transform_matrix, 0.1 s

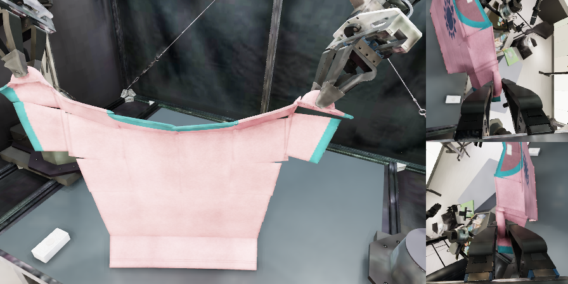R -83 -199 406, -61 43 -66, 79 43 -44, 11. L -225 174 427, -33 -65 -69, -80 -19 56, 11. Camera -472 -222 588, 74 34 -57, 43 -90 2
right matrix: -0.096 0.788 -0.609 -0.083 0.791 0.432 0.434 -0.199 0.605 -0.440 -0.664 0.406; gripper: 0.011
left matrix: 0.496 -0.804 -0.327 -0.225 -0.737 -0.192 -0.648 0.174 0.459 0.563 -0.688 0.427; gripper: 0.011

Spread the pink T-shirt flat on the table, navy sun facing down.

right matrix: -0.080 0.766 -0.637 -0.082 0.790 0.439 0.428 -0.197 0.608 -0.469 -0.641 0.397; gripper: 0.000
left matrix: 0.489 -0.808 -0.328 -0.223 -0.746 -0.192 -0.638 0.171 0.453 0.557 -0.697 0.409; gripper: 0.000
